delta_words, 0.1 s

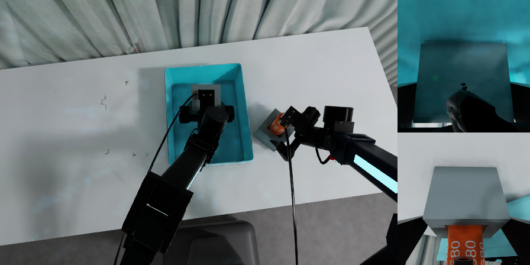R 261 755 212, -46 80 38, -64 -1 -77, 96. L 23 779 312, 0 57 82, -100 0 0, 93. Camera 827, 0 96 26, 100 0 0

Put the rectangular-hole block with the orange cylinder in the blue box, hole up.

R right 0 tipaway 0 open 1 L left 2 up 2 away 4 tipaway 2 ccw 1 open 3
